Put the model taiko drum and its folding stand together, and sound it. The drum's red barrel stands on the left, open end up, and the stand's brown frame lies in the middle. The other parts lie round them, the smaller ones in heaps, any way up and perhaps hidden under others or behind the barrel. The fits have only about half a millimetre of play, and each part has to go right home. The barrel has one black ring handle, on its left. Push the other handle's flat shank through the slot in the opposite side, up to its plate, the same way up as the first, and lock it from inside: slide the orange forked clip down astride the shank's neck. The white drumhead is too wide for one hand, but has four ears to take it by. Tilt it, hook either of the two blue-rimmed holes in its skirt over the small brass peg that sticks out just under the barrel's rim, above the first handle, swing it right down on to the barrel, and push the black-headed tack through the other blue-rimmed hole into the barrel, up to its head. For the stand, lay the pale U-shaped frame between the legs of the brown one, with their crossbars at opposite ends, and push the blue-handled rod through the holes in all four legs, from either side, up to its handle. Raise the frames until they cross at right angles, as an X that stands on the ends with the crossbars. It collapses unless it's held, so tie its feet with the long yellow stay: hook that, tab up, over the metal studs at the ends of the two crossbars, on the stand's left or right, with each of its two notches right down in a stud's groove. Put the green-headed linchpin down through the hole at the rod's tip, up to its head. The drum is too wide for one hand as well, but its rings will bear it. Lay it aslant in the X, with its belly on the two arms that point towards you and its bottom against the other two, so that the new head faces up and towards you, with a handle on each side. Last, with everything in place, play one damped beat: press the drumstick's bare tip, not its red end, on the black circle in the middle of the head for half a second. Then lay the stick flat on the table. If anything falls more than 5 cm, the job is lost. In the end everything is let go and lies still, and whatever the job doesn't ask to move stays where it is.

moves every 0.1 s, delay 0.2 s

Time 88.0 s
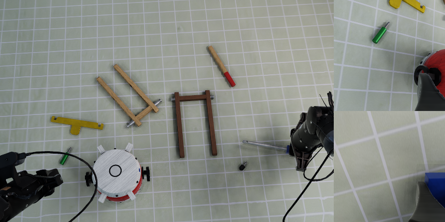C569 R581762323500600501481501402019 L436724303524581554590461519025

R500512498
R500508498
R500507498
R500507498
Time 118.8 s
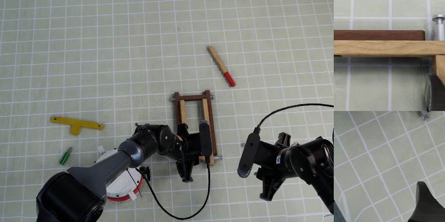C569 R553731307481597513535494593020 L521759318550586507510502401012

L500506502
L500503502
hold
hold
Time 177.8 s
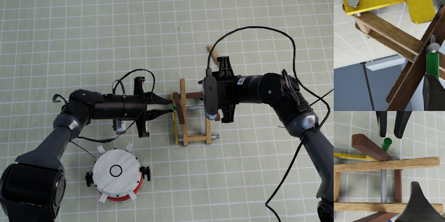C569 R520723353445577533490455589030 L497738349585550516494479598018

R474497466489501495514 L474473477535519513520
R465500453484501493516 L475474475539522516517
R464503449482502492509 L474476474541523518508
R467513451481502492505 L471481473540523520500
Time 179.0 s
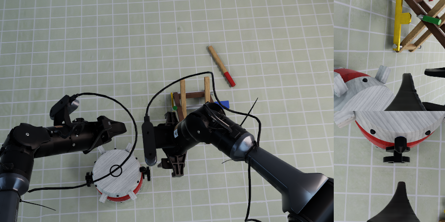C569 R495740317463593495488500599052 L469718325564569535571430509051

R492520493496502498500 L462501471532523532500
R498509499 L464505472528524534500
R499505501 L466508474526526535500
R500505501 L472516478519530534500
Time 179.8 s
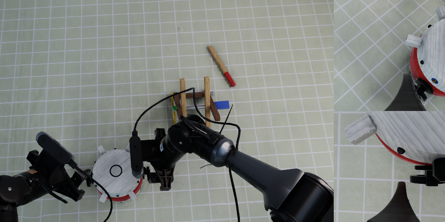C569 R490750311467594488489508599052 L452723305537579548577503436051

L497542495494546519500
L501542499495541515500
L503542502496535512500
L502528504499521507500
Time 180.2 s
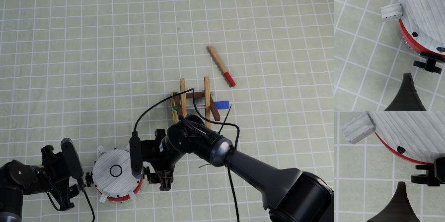C569 R490751311467594488489509599052 L450737302536590526536512408051

L500514503500510504500
L499505502500504502500
L500503499
L500502499
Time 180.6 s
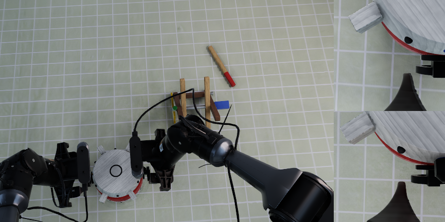C569 R490751311467594488489509599052 L450745303535592517514513402051

hold
hold
hold
hold
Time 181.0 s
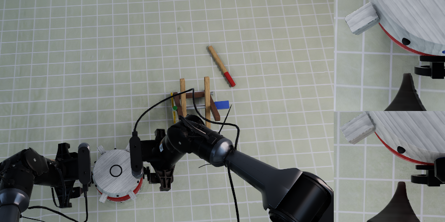C569 R490751311467594488489509599052 L450746302534593516512512401051

hold
hold
R498506499 L502505502
R497511499 L504510502
R496514499 L504512502
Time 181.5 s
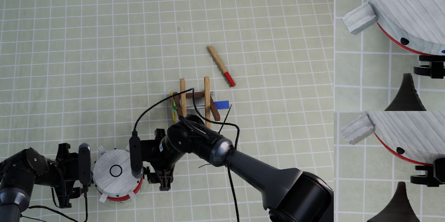C569 R490751311467594488489509599052 L450746302534593515512511401051

R496515498 L505512501
R498511497 L504509500
R498510496 L504508499
R499510496 L504508499
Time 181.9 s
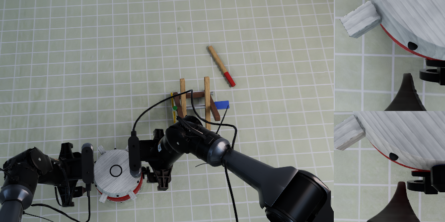C569 R489754312467594489491509599052 L451749303533593515511512401051

R498512496 L505510499
R498513495 L505510499
R498511495 L504509498
R500508496 L503505498
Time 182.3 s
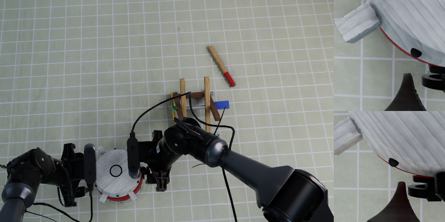C569 R488756312466594489491509599052 L452751304533593515511512401051

R500505496 L502503498
R501504496 L502502498
R501504496 L502502498
R501504497 L501502498
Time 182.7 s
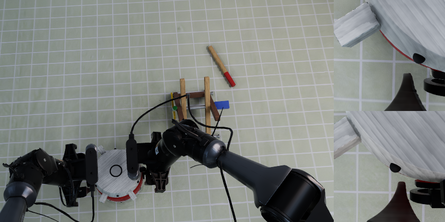C569 R488757312467594489491509599052 L452753304533593515511512401051

R501503497 L501502498
R501502498
hold
hold
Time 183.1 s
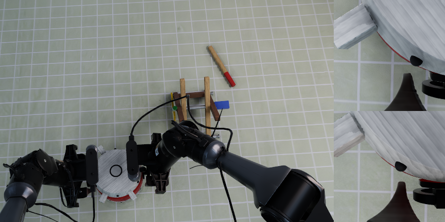C569 R488758311467594488490509599052 L453753304534593515512512401051

hold
hold
R500500500500500500460 L500500500500500500460
R500500500500500500460 L500500500500500500460
R500500500500500500462 L500500500500500500463
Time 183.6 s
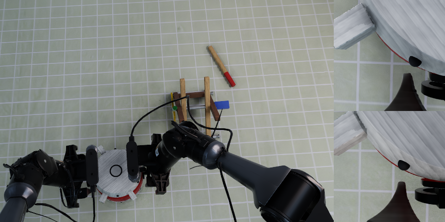C569 R488759311467594488490509599045 L453753303534593515512512401044

R500500500500500500465 L500500500500500500464
R500500500500500500465 L500500500500500500464
R500500500500500500465 L500500500500500500464
hold
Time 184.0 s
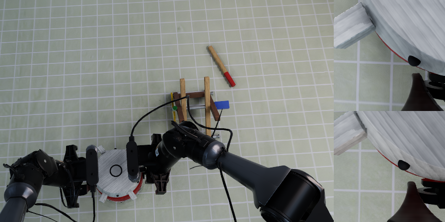C569 R488759311467594488490509599036 L453753303534593515512512401037

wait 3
R500491500 L500491500
R501481500501500500490 L500482500
R502471501503500500490 L501471501503500500490
R503461503505500501490 L503461503505501500490
R505453507507500501490 L505454507508501500490
R507451508509500501490 L507451508509500500490
R510448511511501501490 L510449510511500500490
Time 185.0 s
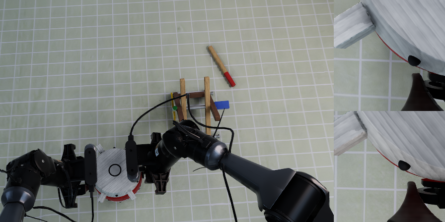C569 R488753310467594489490508599036 L453747303533593516512513402037

R513447513512501501490 L512447511512500500490
R517445516514501501490 L515445515515500500490
R519444518516501501490 L517444518516500500490
R523445522518500501490 L522444522518500500490
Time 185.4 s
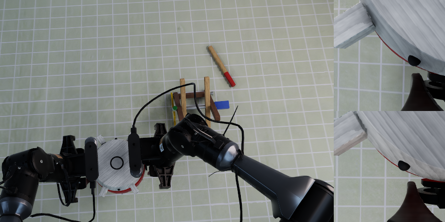C569 R491739313467594498490499600036 L456734305532591525511522403037

R526444525519500501490 L525444524520500500490
R529446528520499502490 L529446528521499500490
R532448531522499502490 L531448531522499500490
R532453533522499503490 L532453532522499500490
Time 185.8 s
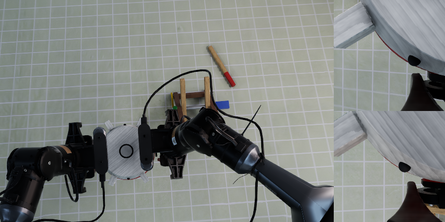C569 R497725319467593512491484598036 L462721310531587537511536407037

R532458532521499502490 L532458533521500500490
R526466528518499502490 L526466528518500499490
R526469529517499502490 L527469529517500499490
R528470530518499503490 L529470531518500499490
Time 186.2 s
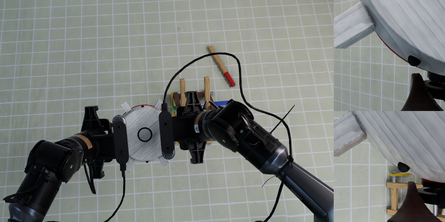C569 R507715328466590528491467594036 L472711319529580552510552415037

R525472527516499503490 L527472528516500499490
R527474529517499503490 L528474529517501499490
R530476531517499503490 L530476531517501499490
R525478526515499502490 L526478527515501499490
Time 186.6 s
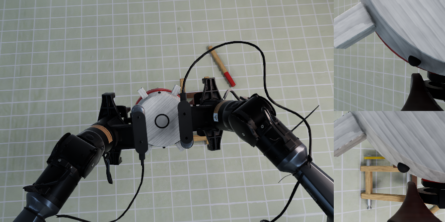C569 R515711336465586538490456590036 L480708326528574561510561422037

R527481527515499502490 L527481528515501499490
R529484529515500502490 L529484530515501499490
R523484524513500502490 L524483524513501499490
R523489524513500502490 L524487524512501499490
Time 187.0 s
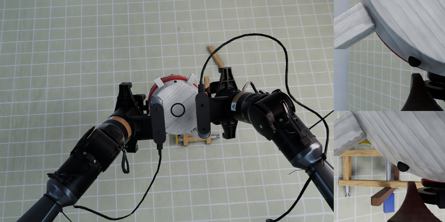C569 R524710343464581545491448585036 L489708334528568568509569428037

R522492523512500502490 L522490523511501498490
R519491521511500501490 L520489520511502498490
R516493518510500501490 L517491517509502498490
R513495516509500501490 L513492514508501498490
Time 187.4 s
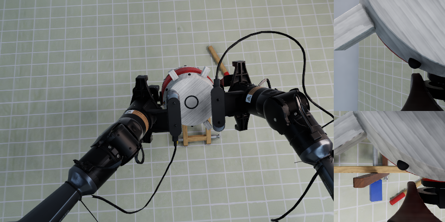C569 R531713349463578550491443582036 L496712340527564572508573432037

R511497515508500501490 L511493513507501498490
R509495513507500501490 L509492511507501498490
R507495511506500501490 L507492509506501498490
R505495509505500500490 L505492507506501498490
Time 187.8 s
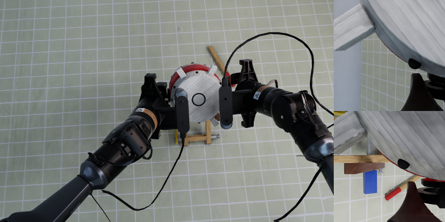C569 R534716353462576553491440580036 L499715343527562574508575435037

R504496508505500500490 L504493506505501498490
R503496507505500500490 L504493506505501498490
R504496507505500500490 L504493506505501499490
R503495507505500500490 L504491505505501498490
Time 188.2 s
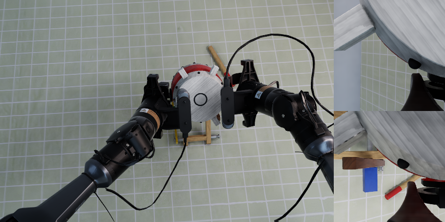C569 R535719354462576553491440579036 L500718345527561575509576435037

R503492506505500500490 L503489505505502498490
R502489506505500501490 L503486504505502498490
R502488506505500501490 L503484504505502498490
R502487506505500500490 L503484504505502498490
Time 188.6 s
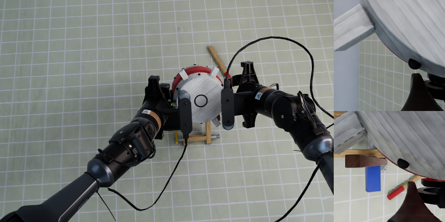C569 R536721354462576553491440579036 L501720345527561575508576435037

R502487506505500500490 L502484505505501498490
R501487506505500500490 L503485504504501498490
R501487505505500500490 L503486503504501498490
R501489504504500500490 L502488502503501499490
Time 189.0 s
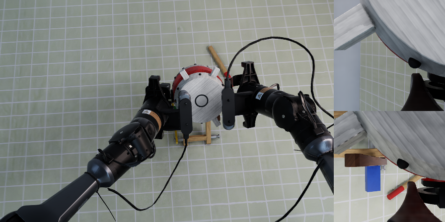C569 R536721354461575553491439579036 L501720345527560575508576436037

R501491503503500500490 L501490502
R501493502 L501493501
R500496501 L501496500
R500499500
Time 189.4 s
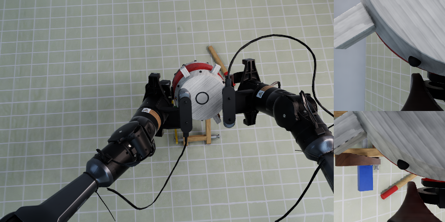C569 R536718355461574556492437577036 L501718346528558577508578438037

hold
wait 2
R500507499 L500507499
R500514499 L500514500
R500520500 L500521499500500499490
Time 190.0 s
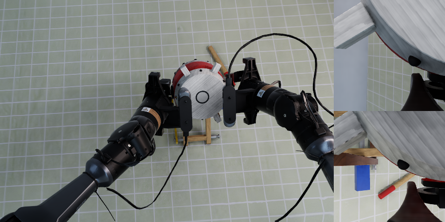C569 R536718356461573556492436577036 L501717346528557577508579439037

R501525499 L501525499
R501522499 L501523499
R500522500 L500521500
R500521500 L500520499
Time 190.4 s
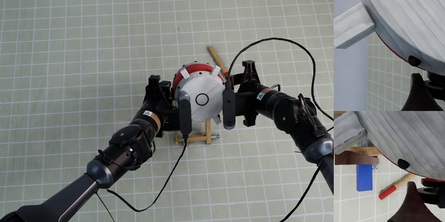C569 R536721356461572558491435575036 L501720346529556578509579440037

R500520499498501499490 L499520499
R500518499 L499517499
R500517499 L499516499
R500518499 L499517499
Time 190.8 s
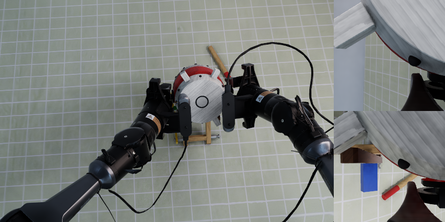C569 R536724356461572558491434575036 L502724346529555578509580440037

R500518499 L499518499
R499519499 L498518498
R499516499 L498515498
R499513499 L498512498
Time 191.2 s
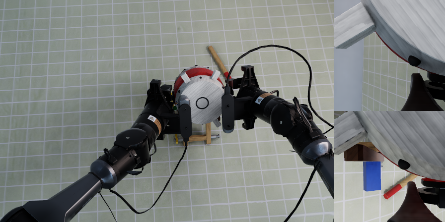C569 R537726356462572559491434575036 L502726347530555578509580440037

R499512499 L498510498
R499511498 L498510498
R499511498 L498510498
R499511499 L498510498
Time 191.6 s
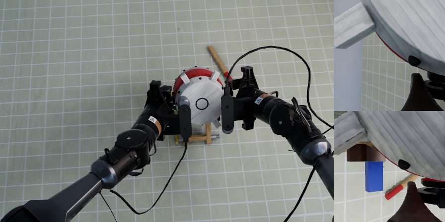C569 R537727356462572559491434575036 L502727346530555578509580440037

R500510499 L498509499
R500506499 L499506499
R500503499 L499503500
hold
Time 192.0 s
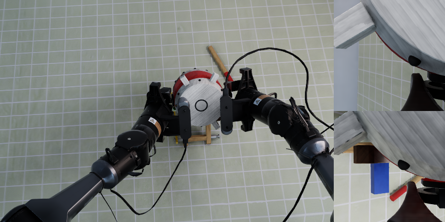C569 R536729356462573557491435576036 L502729346529556577509579439037

hold
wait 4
R500501499499500500517 L500501500500500500516
R500501499499500500517 L500501500500500500516
R500501499500500500515 L500501500500500500513
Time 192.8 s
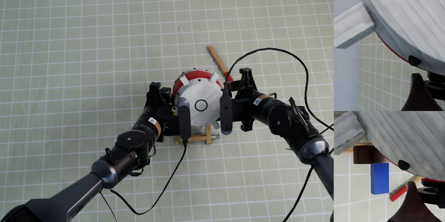C569 R536729356462573558491435576037 L501729346529556577509579439037

L498502500
L497502500
L497502500
L497502500
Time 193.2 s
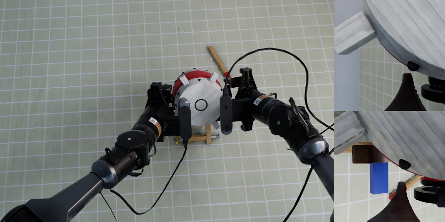C569 R536729356462572558491435575052 L502728346530556577509579440051

R503489494 L495492494
R507476489 L493482488
R518475489497505502500 L493473484
R529480493495512505500 L494470481
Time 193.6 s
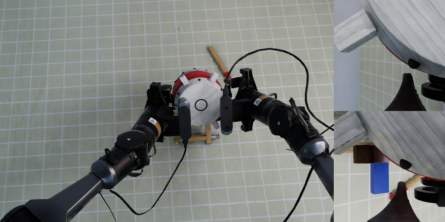C569 R537728355462572558491435576052 L502727346530556577509579440051

R544500503491523509500 L497480487
R554517510487531512500 L500488493
R558532516485536514493 L502494497
R558541520483538516493 L503495499
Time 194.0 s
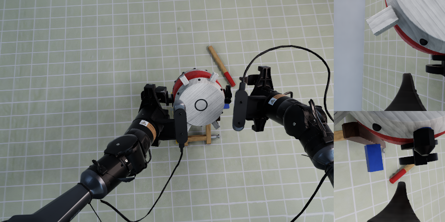C569 R547724355467573559508439579052 L499720341529556577509579439051

R546547531484536518488 L503495499
R535548540485535519491 L503494499
R515543551489531519488 L503495499
R501540557492527518492 L502496500
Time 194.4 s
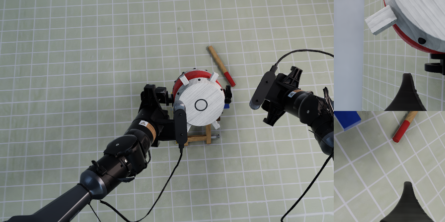C569 R564738361478580555548460578040 L499720341529557577508579439051

R487536559495523518500 L501498500
R478534558497521518500
R459517544499518519500
R445500531501516520500
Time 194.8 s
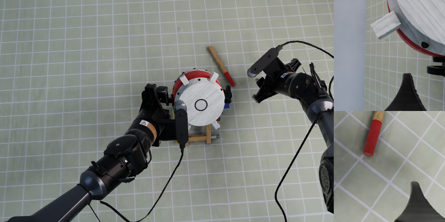C569 R565754378479583552575479562030 L500719341529556577509579439051

R442496521502512518500
R445500518502509516500
R465503512501506510500
R485502508501504505500
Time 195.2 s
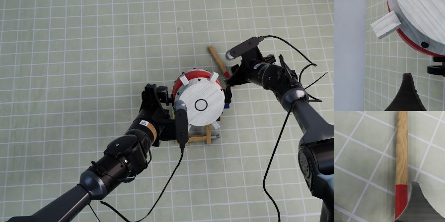C569 R548758387472578555587496550030 L499719341529556577509579439051

R497498505501502502500
R501495505
R501496505
R501496505
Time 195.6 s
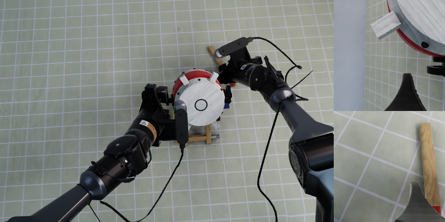C569 R542760387470577556589501547030 L500719341529556577509579439051

R501497504
R501499502
R502500501
hold
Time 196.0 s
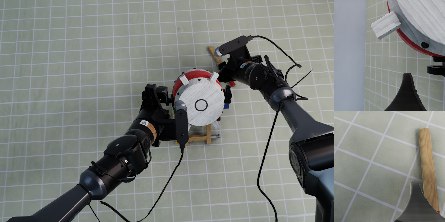C569 R541759388469576557589501546030 L500719340529556577509579439051

hold
hold
hold
hold
